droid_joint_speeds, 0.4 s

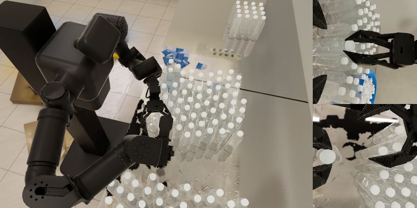R joints 96 -108 -100 -129 -31 48 65, 372 -199 271, -4 37 -93, 100 6 -2, 29. L joints -6 21 -36 -141 11 55 -26, 333 -136 271, 32 -88 -34, -94 -34 0, 86. Camera 431 -526 1148, -14 53 -84, 97 26 0

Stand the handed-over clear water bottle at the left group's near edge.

[-0.19, -0.21, -0.10, -0.24, -0.10, 0.16, 0.18, 1.00, 0.00, 0.00, 0.00, 0.00, 0.00, 0.00, 0.00, 0.09]
